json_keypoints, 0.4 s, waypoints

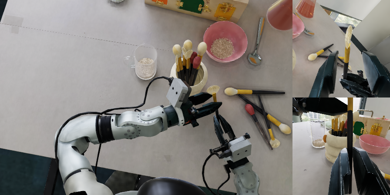R 280 -93 121, 80 60 4, 60 -80 5, 6. L 309 -60 184, 58 -81 -10, -60 -51 61, 35. Camera 91 54 908, 24 6 -97, 25 -97 0
{"right": {"points": [184.6, -164.9, 116.4, 272.6, -82.3, 120.2, 288.2, -103.0, 121.4]}, "left": {"points": [239.2, 37.0, 195.5, 292.4, -73.9, 200.4, 325.4, -46.1, 166.9]}}

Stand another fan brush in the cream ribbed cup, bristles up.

{"right": {"points": [184.5, -165.0, 116.4, 274.3, -84.9, 120.4, 286.3, -100.8, 121.3]}, "left": {"points": [243.0, 35.8, 193.7, 307.3, -65.7, 186.6, 319.4, -55.3, 174.5]}}
